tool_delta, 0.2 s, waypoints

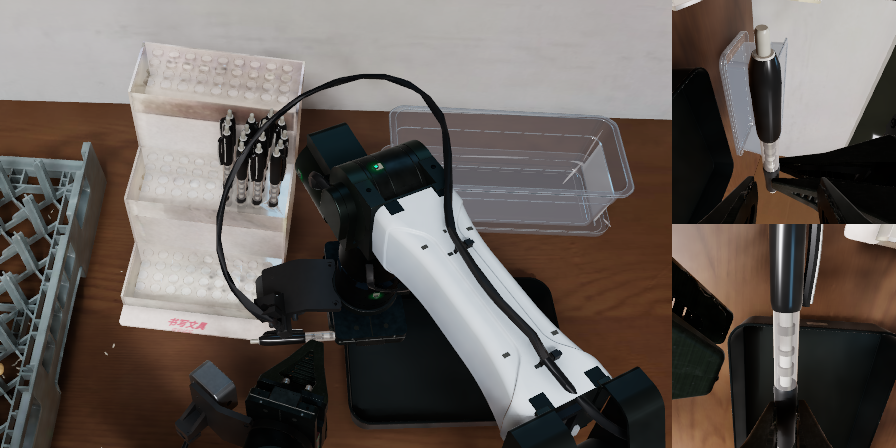R 85 709 330, 1 100 -2, -12 2 99, 8. L 42 707 293, 33 14 93, -6 -98 17, 28. Camera 879, 8 84 54, 100 -9 0

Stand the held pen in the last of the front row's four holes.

R500499501500500500492 L504491504502501501499
